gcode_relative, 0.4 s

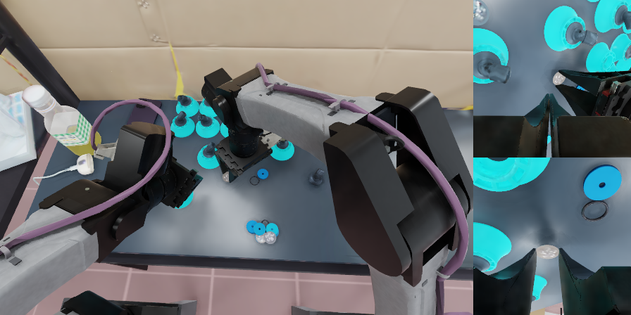R 308 44 25, 0 1 -100, -77 -64 -1, 23. L 271 112 82, 61 -11 -79, 64 -52 56, 0. Camera 71 8 578, 45 4 -89, 4 -100 -2

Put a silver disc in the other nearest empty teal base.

T1 G91 G1 X27.2 Y-22.7 Z22.9 A-0.8 B0.6 C-1.7 S18.4
T2 G91 G1 X6.2 Y-5.1 Z2.6 A-0.3 B-0.5 C0.0 S0.0
